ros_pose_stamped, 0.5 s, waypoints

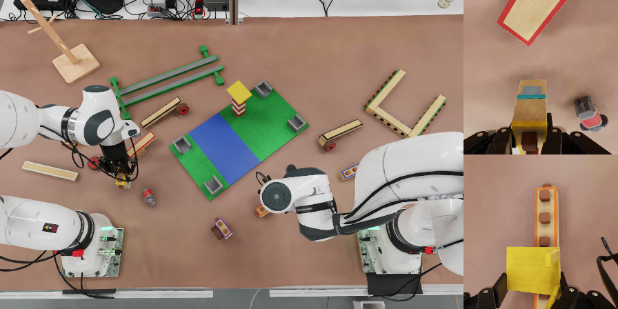R 130 -143 47, 20 -18 -96, -84 -54 -7, 64. L 191 417 69, -50 3 -87, -7 -100 0, 32. Camera -87 15 1036, 35 1 -94, -1 -100 -1
right_pose: {position: {x: 0.1301, y: -0.1430, z: 0.0468}, orientation: {x: 0.867, y: -0.479, z: 0.133, w: 0.032}}
right_gripper: {position: 0.0644}
left_pose: {position: {x: 0.1906, y: 0.4173, z: 0.0695}, orientation: {x: -0.965, y: 0.032, z: 0.259, w: 0.009}}
left_gripper: {position: 0.0320}

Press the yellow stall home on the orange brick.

right_pose: {position: {x: 0.1296, y: -0.1419, z: 0.0608}, orientation: {x: 0.867, y: -0.480, z: 0.131, w: 0.030}}
right_gripper: {position: 0.0251}
left_pose: {position: {x: 0.1907, y: 0.4175, z: 0.0698}, orientation: {x: -0.966, y: 0.032, z: 0.255, w: 0.008}}
left_gripper: {position: 0.0005}
